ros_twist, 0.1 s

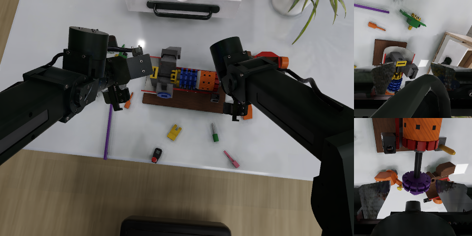R 465 -133 131, 33 -23 -92, 94 0 34, 71. L 461 171 212, 55 -10 -83, 82 25 51, 69. Camera 207 12 773, 24 2 -97, 7 -100 0

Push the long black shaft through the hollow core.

right_twist: {linear: {x: -0.019, y: -0.043, z: -0.006}, angular: {x: 0.54, y: -0.47, z: 0.30}}
right_gripper: {position: 0.072}
left_twist: {linear: {x: 0.000, y: 0.000, z: 0.000}, angular: {x: 0.00, y: 0.00, z: 0.00}}
left_gripper: {position: 0.070}
